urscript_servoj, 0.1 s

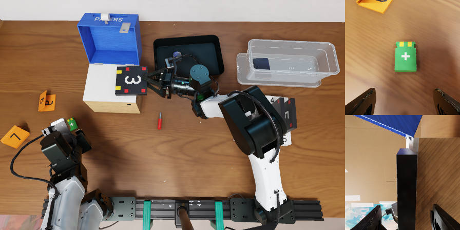R joints 30 134 68 65 -52 89, 407 123 125, 16 99 -1, 0 -1 -100, 45. L joints 27 59 9 7 -1 -1, 233 379 51, 64 36 -68, 49 -87 0, 54. Camera 62 33 786, 32 0 -95, 1 -100 0
servoj([0.5244, 2.3346, 1.1918, 1.1302, -0.9133, 1.5546]) # right
rq_move(130) # right
servoj([0.4684, 1.0359, 0.1560, 0.1179, -0.0089, -0.0259]) # left
rq_move(104) # left

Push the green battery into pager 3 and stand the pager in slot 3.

servoj([0.5371, 2.3472, 1.2176, 1.1191, -0.8931, 1.5573]) # right
rq_move(129) # right
rq_move(102) # left
